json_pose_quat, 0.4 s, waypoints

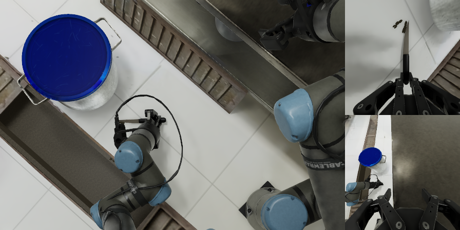R 377 -433 568, 48 -2 -88, -1 -100 2, 87. L 460 -139 29, 19 -47 -86, 72 -53 45, 18. Camera 282 -38 1436, 11 -11 -99, -69 -73 0
{"right": {"position": [0.377, -0.433, 0.568], "rotation": [0.011, 0.969, 0.000, 0.247], "gripper": 0.087}, "left": {"position": [0.460, -0.139, 0.029], "rotation": [0.261, 0.875, 0.407, -0.012], "gripper": 0.018}}

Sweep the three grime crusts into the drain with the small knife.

{"left": {"position": [0.448, -0.117, 0.030], "rotation": [0.261, 0.879, 0.399, -0.014], "gripper": 0.000}}
